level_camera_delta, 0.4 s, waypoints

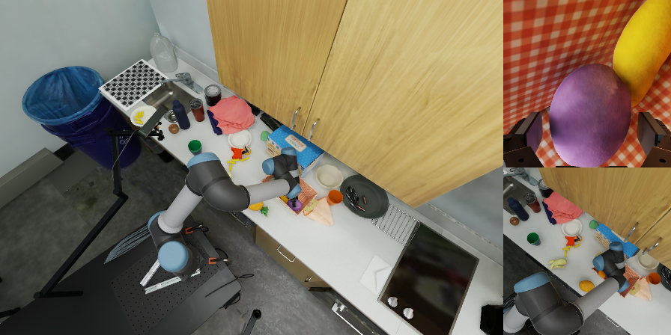R 240 1208 406, 18 68 -71, 29 66 70, 70. Camera 1272, 0 89 46, 100 0 0

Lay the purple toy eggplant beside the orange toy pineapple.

R500510490499500501499
